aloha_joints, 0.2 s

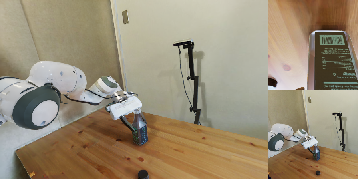R joints -7 40 24 -74 -58 83 -10, 674 -86 95, -17 -73 -66, 98 -22 -2, 79. Camera 168 -477 472, 76 59 -27, 58 -81 -12
[-0.130, 0.698, 0.415, -1.288, -1.007, 1.452, -0.171, 0.99]

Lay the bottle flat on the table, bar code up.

[-0.137, 0.676, 0.414, -1.321, -0.997, 1.467, -0.152, 1.00]
